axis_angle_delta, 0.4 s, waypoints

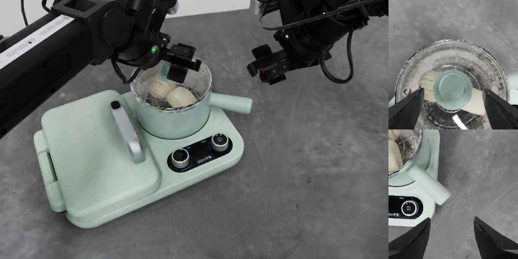R 356 -177 218, 39 14 -91, 33 -94 0, 44. L 433 -3 198, 51 -37 -78, -58 -81 0, 59. Camera -41 33 620, 60 -11 -79, -18 -98 0

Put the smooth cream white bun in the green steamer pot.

right position: 0.0 0.0 0.0; gripper: 4.4
left position: -2.3 1.7 4.6; rotation: -0.14 -0.35 0.93 0.2; gripper: 6.0
